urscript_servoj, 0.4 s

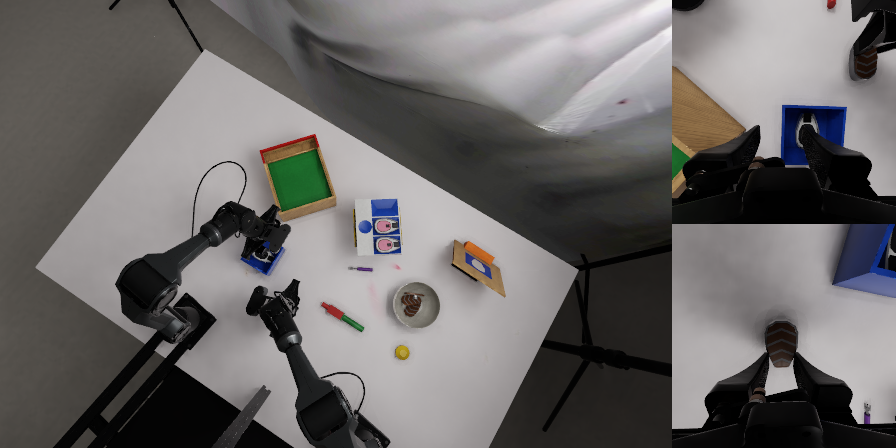R joints 63 122 -84 -3 54 -35, 185 72 34, 0 1 -100, 98 18 1, 32. L joints 1 105 -61 -19 51 93, 321 215 78, 1 -27 -96, -100 -4 0, 54. Camera 276 -30 1187, 16 10 -98, 54 -84 0
servoj([1.1024, 2.1300, -1.4711, -0.0469, 0.9486, -0.6142]) # right
rq_move(174) # right
servoj([0.0175, 1.8383, -1.0613, -0.3233, 0.8966, 1.6250]) # left
rq_move(118) # left

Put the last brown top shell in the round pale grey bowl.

servoj([1.0805, 2.0714, -1.4637, -0.0395, 0.9951, -0.6338]) # right
rq_move(182) # right
servoj([0.0067, 1.8237, -1.0600, -0.3252, 0.9041, 1.6142]) # left
rq_move(115) # left
